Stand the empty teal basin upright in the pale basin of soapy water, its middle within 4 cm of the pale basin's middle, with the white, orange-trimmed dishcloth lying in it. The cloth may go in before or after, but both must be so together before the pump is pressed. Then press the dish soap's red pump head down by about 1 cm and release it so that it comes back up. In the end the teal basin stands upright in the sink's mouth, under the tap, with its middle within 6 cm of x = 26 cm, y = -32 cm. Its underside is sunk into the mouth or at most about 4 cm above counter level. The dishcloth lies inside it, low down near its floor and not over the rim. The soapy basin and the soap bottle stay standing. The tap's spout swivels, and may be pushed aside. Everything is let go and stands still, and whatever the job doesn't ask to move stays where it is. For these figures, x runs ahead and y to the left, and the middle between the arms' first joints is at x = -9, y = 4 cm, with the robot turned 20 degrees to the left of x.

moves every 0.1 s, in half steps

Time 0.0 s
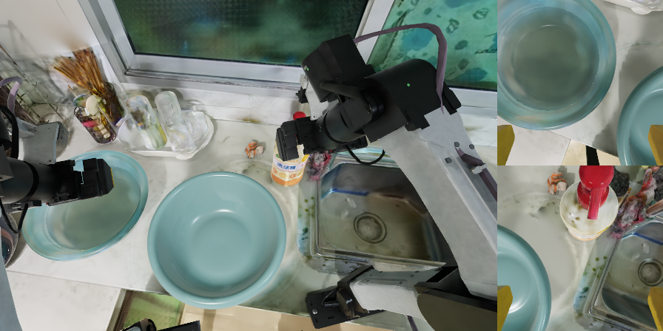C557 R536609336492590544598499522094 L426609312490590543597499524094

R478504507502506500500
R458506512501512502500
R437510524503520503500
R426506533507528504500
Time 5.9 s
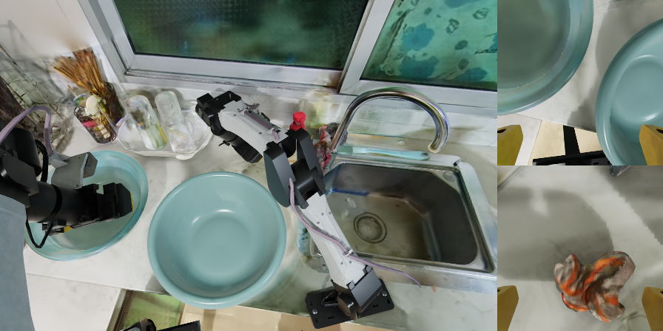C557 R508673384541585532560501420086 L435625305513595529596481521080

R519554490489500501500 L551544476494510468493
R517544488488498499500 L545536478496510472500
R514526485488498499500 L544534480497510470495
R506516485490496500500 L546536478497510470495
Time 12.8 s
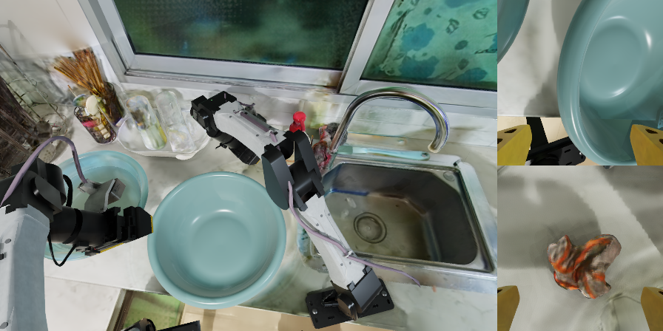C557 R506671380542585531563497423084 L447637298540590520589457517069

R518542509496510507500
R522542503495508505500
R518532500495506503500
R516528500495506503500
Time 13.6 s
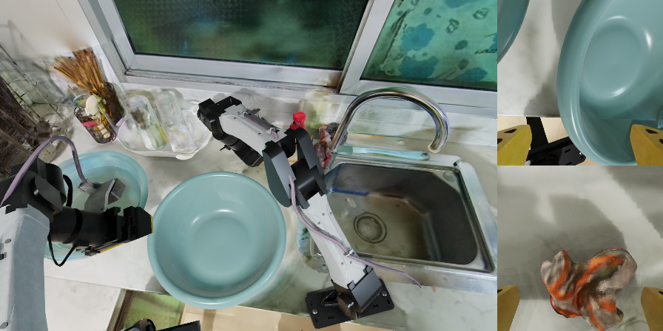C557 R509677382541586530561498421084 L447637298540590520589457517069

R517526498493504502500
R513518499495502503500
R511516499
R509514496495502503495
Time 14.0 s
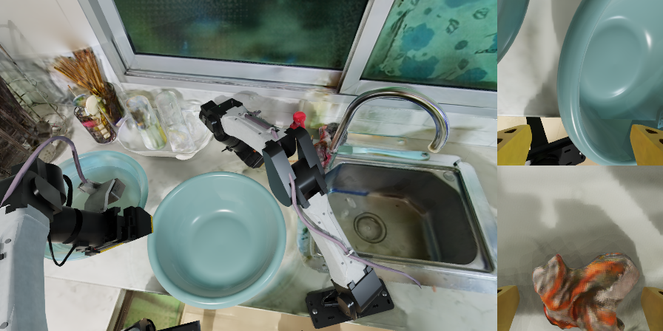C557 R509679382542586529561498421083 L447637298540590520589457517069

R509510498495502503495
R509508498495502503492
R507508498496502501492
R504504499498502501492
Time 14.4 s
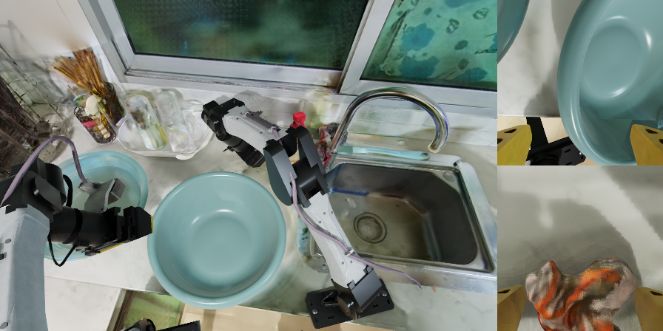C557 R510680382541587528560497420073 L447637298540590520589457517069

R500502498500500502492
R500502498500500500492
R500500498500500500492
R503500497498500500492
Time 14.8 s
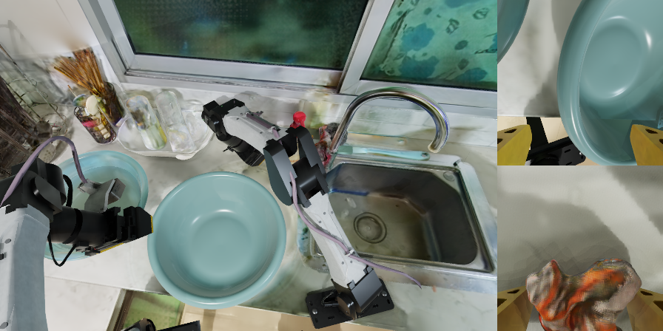C557 R510680382541587528560498420061 L447637298540590520589457517069

R501500496498500500492
R500500498498500500492
R500500498500500500492
R500500498500500500492
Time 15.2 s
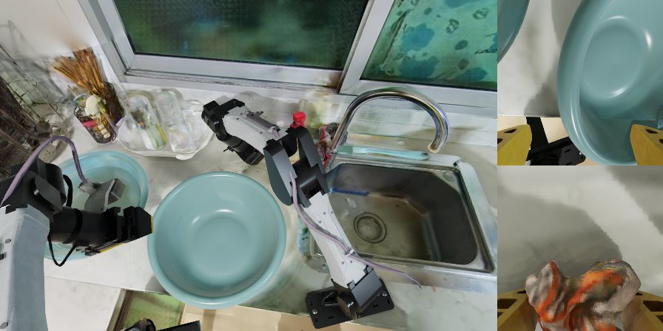C557 R510680382541587528560498420051 L447637298540590520589457517069

R500500498498500500492
R500498498498500500492
R498498500500500500492
R498500500500500502492
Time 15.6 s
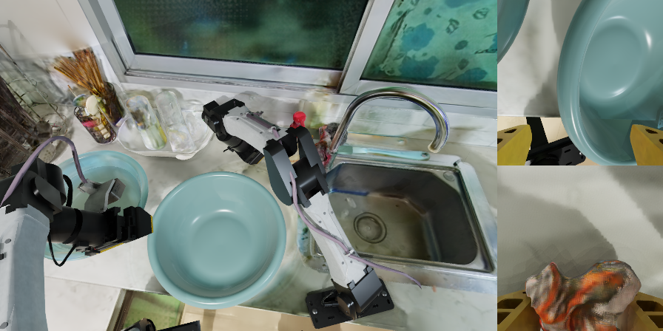C557 R510680382541587528560497420045 L447637298540590520589457517069

R498500500500500502495
R498500500500500502495
R498500500500500502506
hold
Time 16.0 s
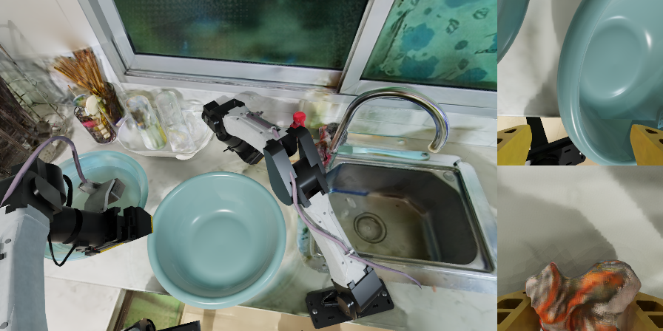C557 R510680382541587528560497420045 L447637298540590520589457517069

hold
hold
R489478493 L506516499
R481458487 L510532500
R469434482501496502500 L517544498498498500500
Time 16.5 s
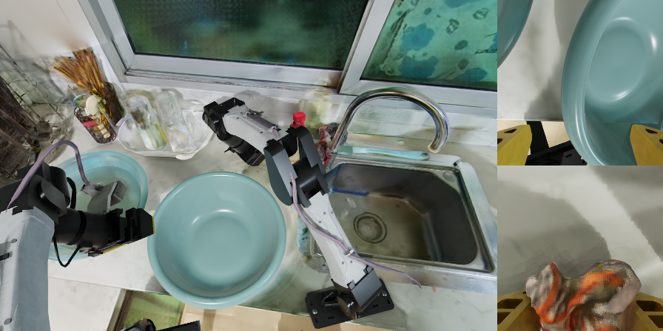C557 R511679379542588523560491421045 L447641299539590520589457518069

R458410494513492505500 L521542499
R450402492517488504500 L521540497
R451386488519480505500 L519536497
R453368490523472508500 L519534497
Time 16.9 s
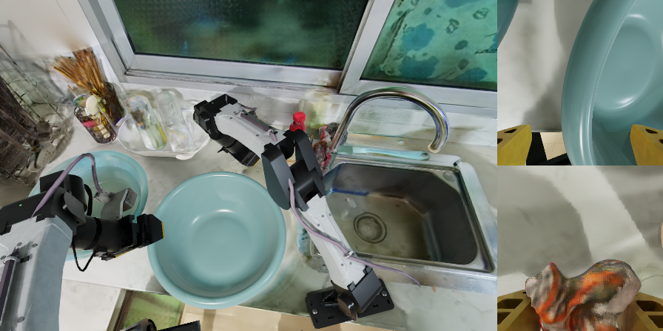C557 R506672374541588524565491425045 L449649299539590520588457519069

R460356488523466508500 L519534498
R477388492520474503500 L513520497
R481406485515474498500 L511516497500500502495
R481414479514470495500 L510516500501500502495
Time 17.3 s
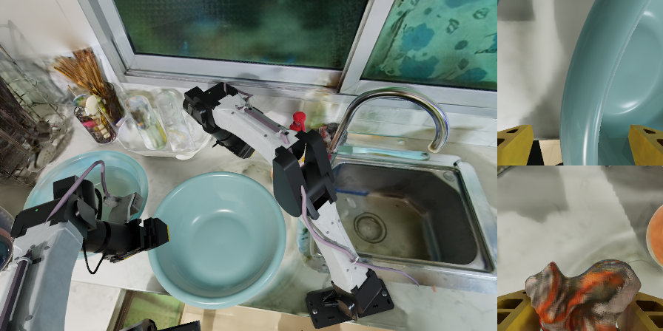C557 R502658372533588533575496434045 L451654299539590520588457519066

R476404471514466495500 L513522499
R474388463517462498500 L511514499
R476386455516460500500 L509504498
R482400454515462499500 L504496501
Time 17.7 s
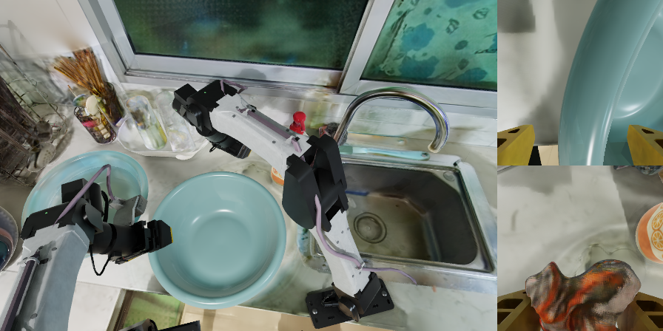C557 R498646364527588540586497449045 L452657299539590519588457520065

R482416448513462499500 L504496501503502503460
R483430436511462499500 L504496501503504503460
R480438431508462500500 L504496499503504503460
R481446425508464502500 L502498499502502500474
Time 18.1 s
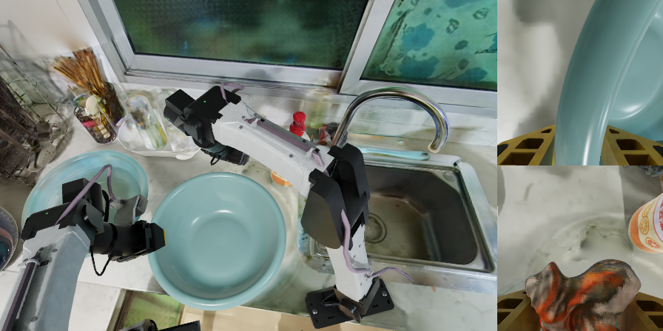C557 R495640353519588544594496467045 L452656299539590520589458519025

R484456422507466504500 L502498499502502500476
R487464419505468503500 L502498500502502500476
R489466444507478504500 L502500500500502500476
R491472446505478505500
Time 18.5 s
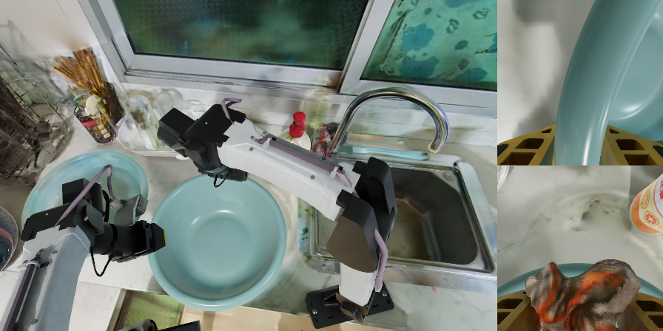C557 R494638341513589544598495481045 L452656299538590520589458519025

R492482438505478505500
R490486421503474505500
R490480442505480505500
R490490448506482508500
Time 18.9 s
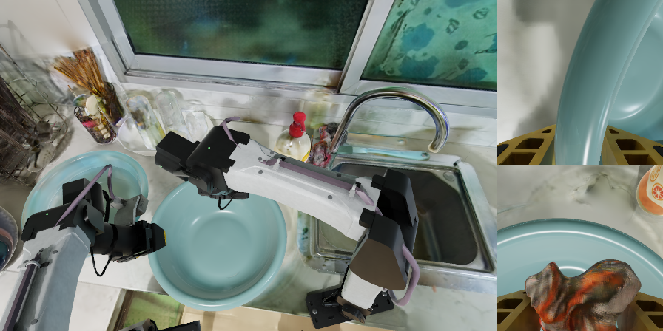C557 R493639329507590543600495494045 L452656299538590520589458519025

R491506446504482507500
R492518430503478505500
R492504451503484505500
R493514463505488505500
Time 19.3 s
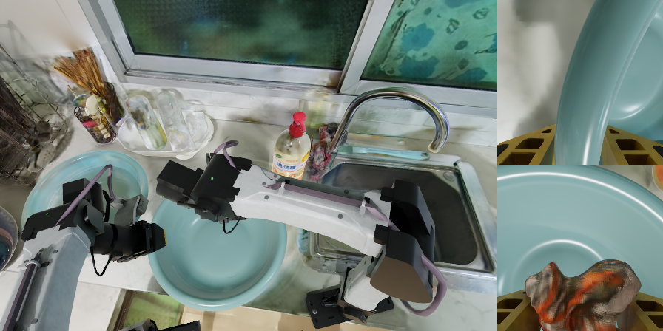C557 R493645319503591541600495504045 L452656299538590520589458519025

R491530471506490508500
R493548461503490505500
R495528472503492503500
R493530480505496505500
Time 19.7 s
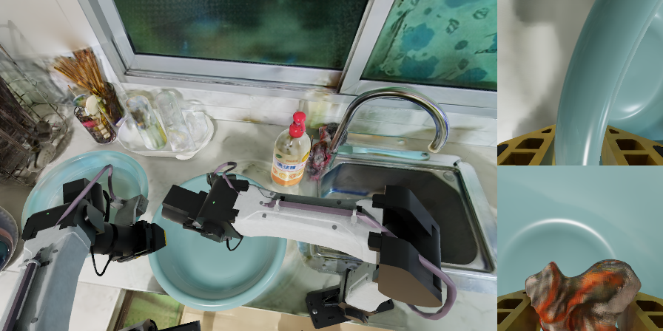C557 R493655313501592539599495509045 L453656299539590520589458519025

R489540485506498508500
R493556480505498505500
R493536486503498505500
R492534490
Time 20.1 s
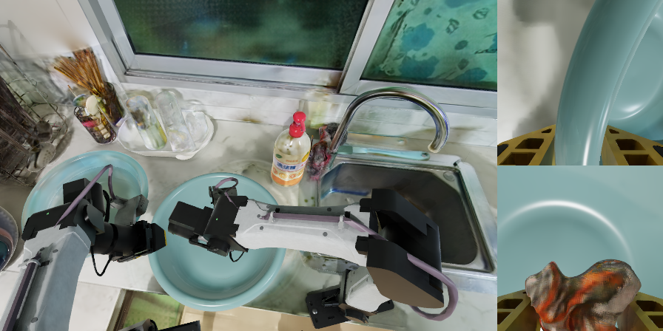C557 R493664310499593538599497512045 L453656299539590520589458519025

R491538494505500503500
R494542492
R494540492
R493530496
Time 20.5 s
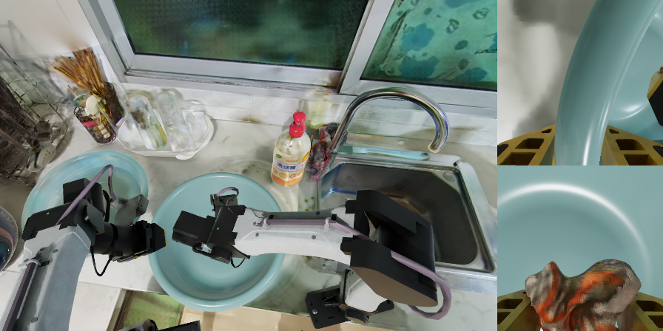C557 R493671308498593538599497513045 L453656299539590520589458519025

R492522500
R491516502
R491514502
R491514502
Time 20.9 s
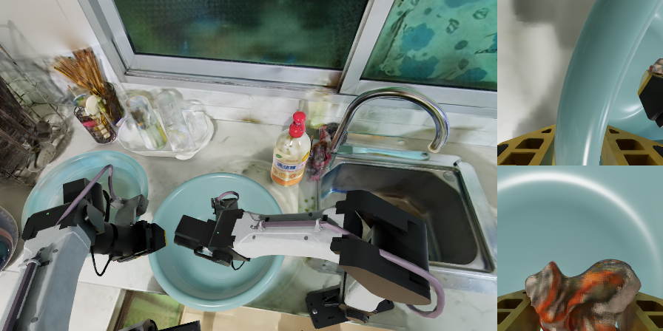C557 R493675308498593537599497512045 L453656299539590520589458519025

R491514502
R491514502
R491508502
R491504502
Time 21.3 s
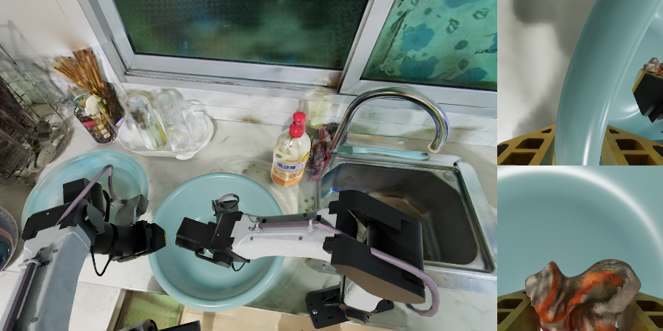C557 R493677308498593537599497512045 L453656299539590520589458519025

R491498502505500503500
R491498502505500503500
R491496502505500503500
R489494503505502503500
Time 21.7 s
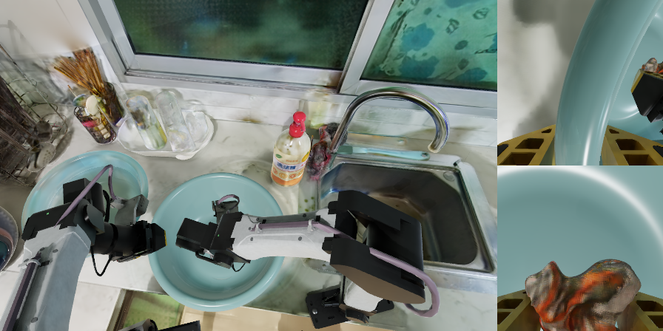C557 R493678308498593537599497513045 L453656299539590520589458519025

R491494504506502501500
R493494504506502501500
R494494507
R494494507
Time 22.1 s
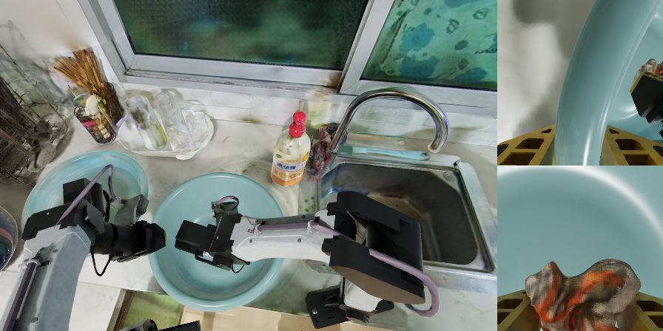C557 R492678308498592538599497512045 L453656299539590520589458519025

R494494507
R495496505
R493496502
R493496502
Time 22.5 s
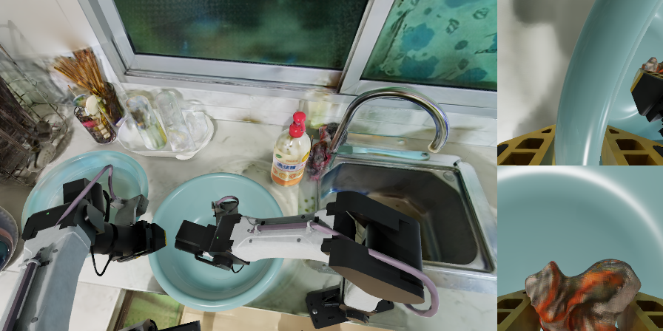C557 R492678308498592539599497512045 L453656299539590520589458519025

R493496502
R496496501
hold
hold
hold
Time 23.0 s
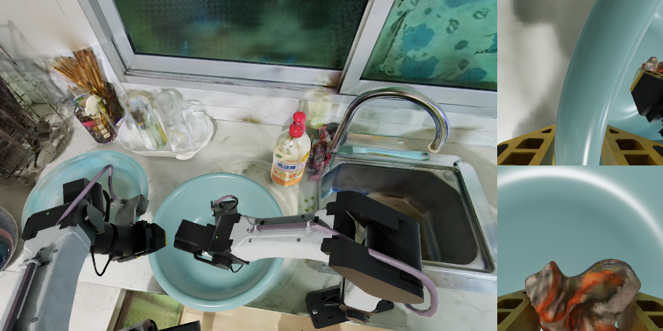C557 R492677308498592540599497512045 L453656299539590520589458519025

R500500500500500500526
R500500500500500500526
R500500500500500500514
hold
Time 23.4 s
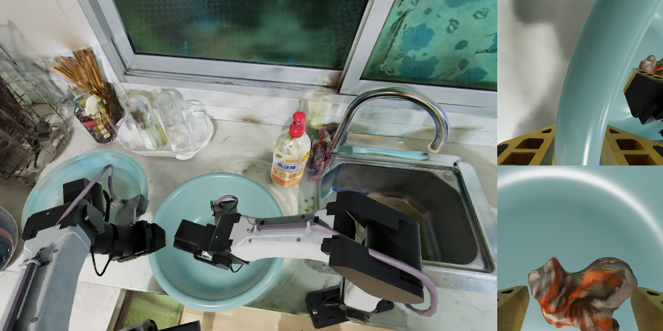C557 R492677308498592540599498512070 L453656299539590520589458519025

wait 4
R500478498
R500454498
R500428498
R498408501502498507500
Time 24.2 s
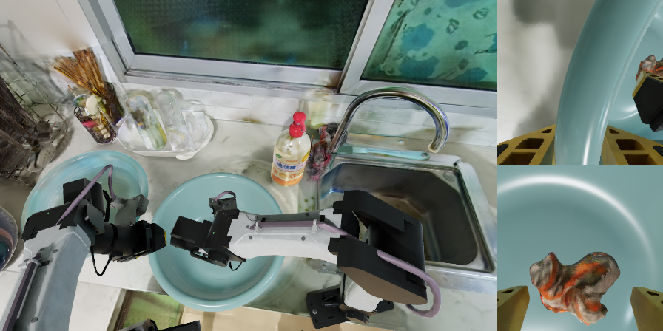C557 R493671308501592539599494512070 L453656299539590520589458519025

R496402501502498509500
R502402507504496509495
R509406513505494505495
R517406516505492505495
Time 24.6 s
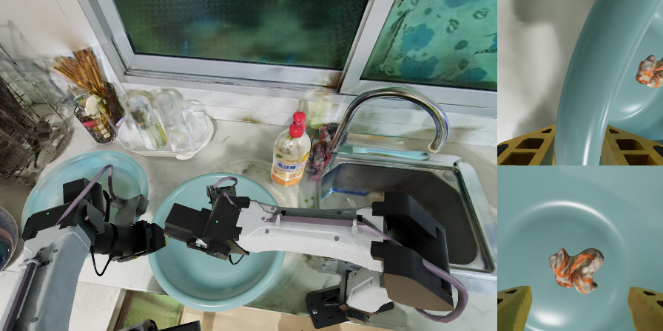C557 R493657308498592540599497513065 L453656299539590520589458519025

R513432515503492503500
R518432521503492503492
R525428523504492501495
R529412526506490501495
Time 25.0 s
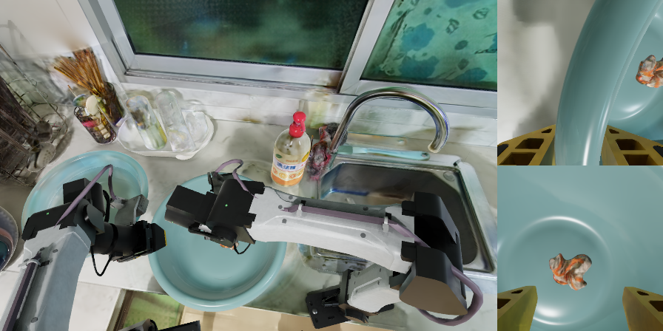C557 R495646311497591541599497516058 L453656299539590520589458519025

R520428519505492505500
R525434523505492503495
R539436524502490499492
R546424530504490501492
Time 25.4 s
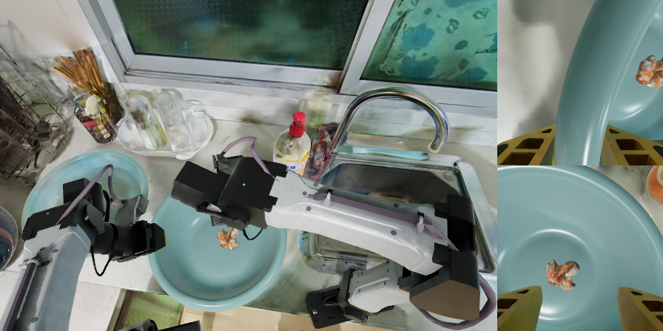C557 R499636316495590543598497518050 L453656299539590520589458519025

R532436522503490505500
R534442521501490504492
R544446523500488500495
R553436527500488500493
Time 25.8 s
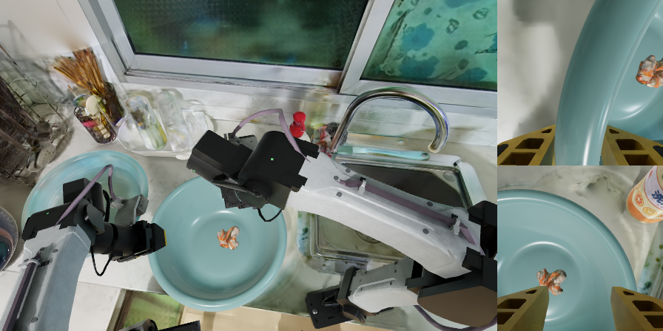C557 R505627321494589545598497519041 L452656299539590520589458519025

R537448515501488502500
R539450518501488504492 L498486500
R546454522498486501492 L498474501
R557444528500488502492 L499464504
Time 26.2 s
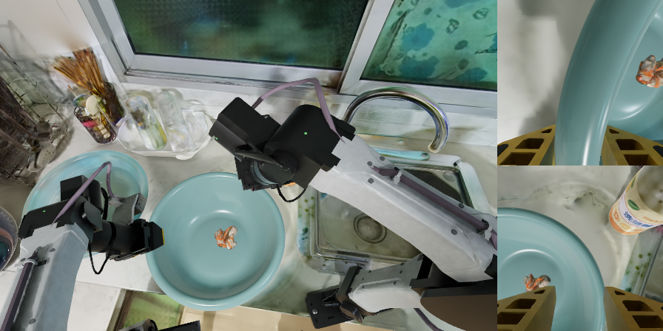C557 R512619327493588546598497521031 L451654299536591519590461519025

R539454516499486504500 L505472503
R549450526499484504492 L507456504504500493490
R563444544498484501492 L507436504504500493490
R566446557500484502492 L506428508506502491490
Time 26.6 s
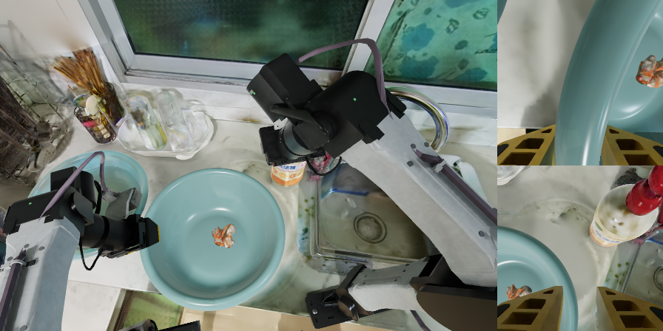C557 R522609335491587549598498521020 L451647299535592518590462519025

R548460555498480501492 L507434512508502492490
R539480551494476499492 L508444508504502491490
R519492531494478499494 L509462506504500491490
R514494528494480501495 L508468508504500491490
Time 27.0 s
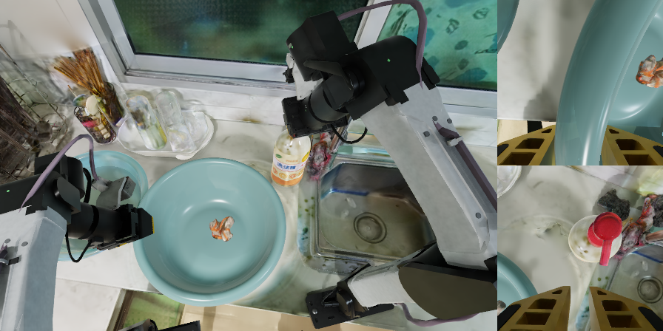C557 R530604345490587549597497524010 L450639300535592519591462518025

R514494528495482503495 L509474504504500491490
R518494535495486503500 L508472502504500491490
R514498528495488503500 L508476502504500491490
R507498520495488503500 L510478502504500491490
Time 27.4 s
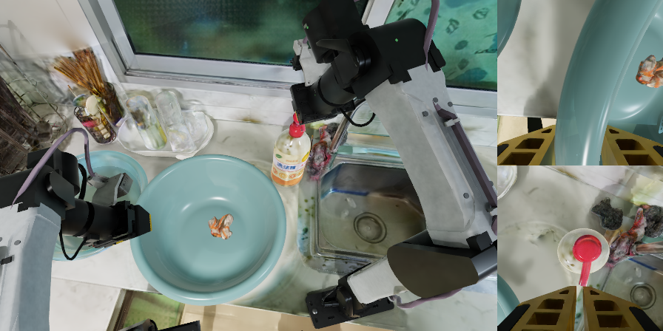C557 R534602352490587549596496527003 L450635300534592519591462518025

R502500509495488505500 L509486504502500490490
R501500506495490505496 L510490502502500490490
R501502506495492505500 L510492502502500490490
R500502508495492503500 L510492500502500490490
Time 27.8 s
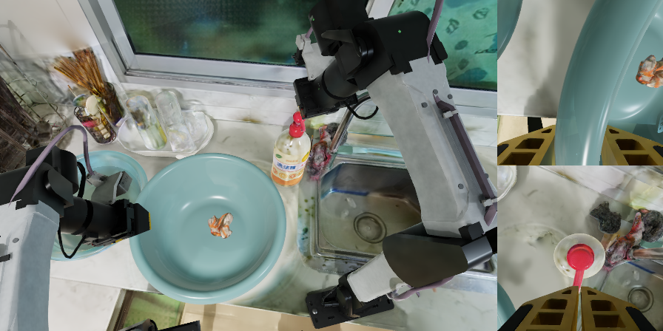C557 R535602354489587548596497528000 L450635301535592519591462518025

R502504509495492503500 L510492500504500491490
R502502509495492505500 L510492500504500491490
R504502509495494505506 L512492503504500491490
R501502504495494505500 L512494501504500493490
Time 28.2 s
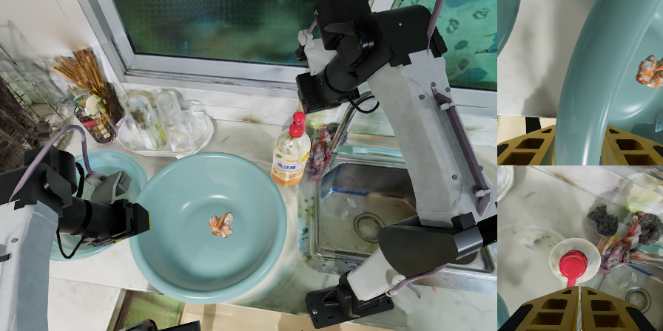C557 R537602357489587548596496529000 L450634301536591520590460518025

R497504497495494505500 L508494500503500495490
R495504495495494505500 L506496499
R496504493497494505500
R496504493497494505500
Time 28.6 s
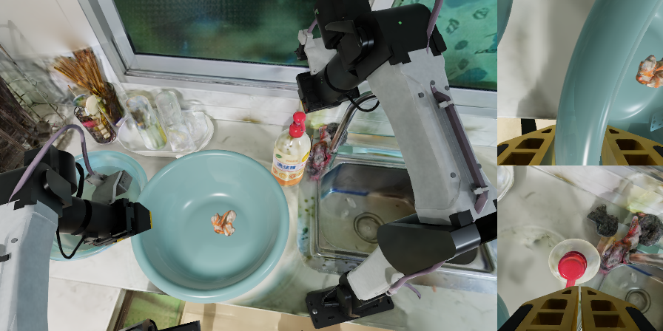C557 R537602357488587548596497529000 L451634301538590520589458518025

R496504493495494505500
R498504493497496503500
R497502495
R499502498
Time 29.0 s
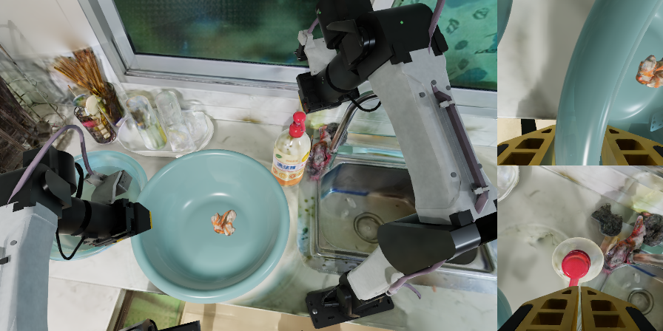C557 R536602357486587546595499531000 L451633301538590521589458517025

hold
hold
hold
hold
hold
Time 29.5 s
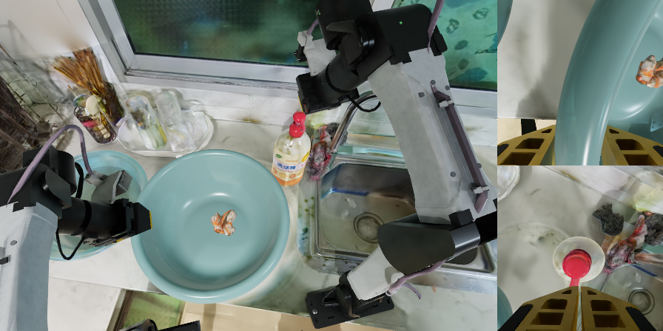C557 R536602356486588546595499532000 L451633301538590521589458517025

hold
hold
hold
hold
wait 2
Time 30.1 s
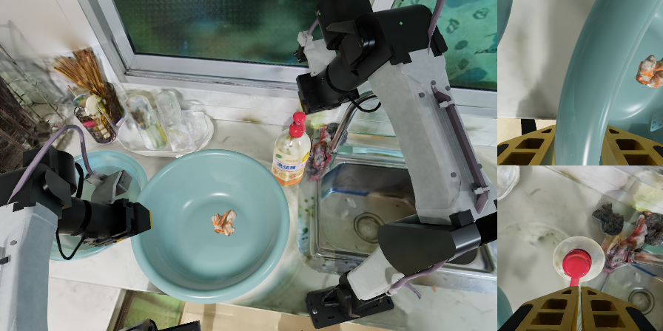C557 R536602356486588546595499532000 L451633301538590521589458517025

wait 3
L488498497498492500490
L478494497496486499490
L460486494496472499490
L448478495498464500490
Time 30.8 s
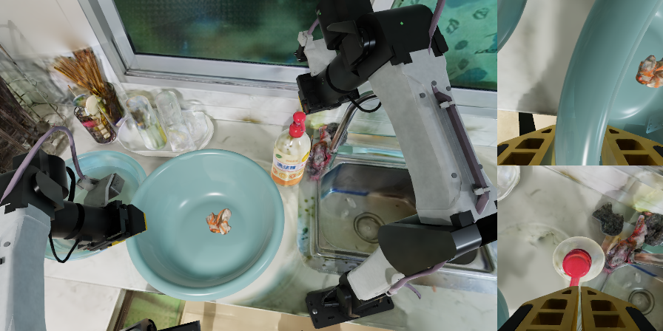C557 R536602356485588546595499532000 L448633299537590522586458527025

L439468497501458502490
L437462497503454503490
L437462495503452505490
L437462495501452504490
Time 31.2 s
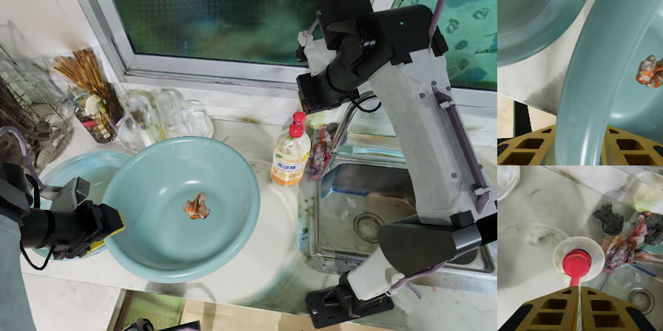C557 R536602356485588546595499532000 L438629298531590530577458548025

L435464494501452504490
L436468492501450504490
L434472492501450504490
L432476492501450502490
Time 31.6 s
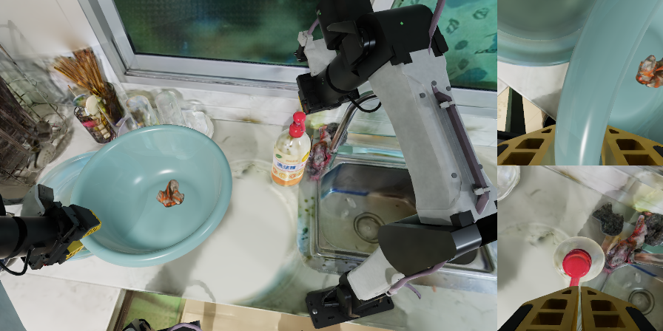C557 R536602356485588546595499532000 L429625295522590537562458567025

L428480491501450504490
L423484494501450504490
L416490498501450504490
L412494499501448504490
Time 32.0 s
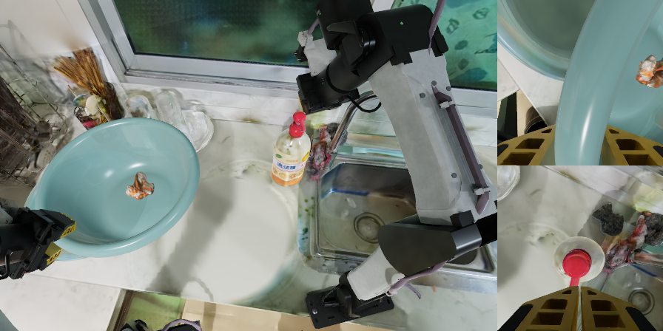C557 R536602356485588546595499532000 L419624293511590541542458580025

L412502499499450504490
L418504498499454504490
L432504500497462503490
L442504500498468501490
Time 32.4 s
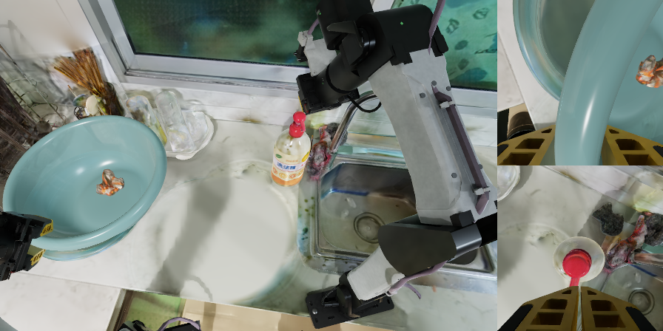C557 R536602356485588546595499532000 L409626293502591542523459588025

L448504502497472503490
L450504502499476504490
L456504502499478506490
L461504501499482504490
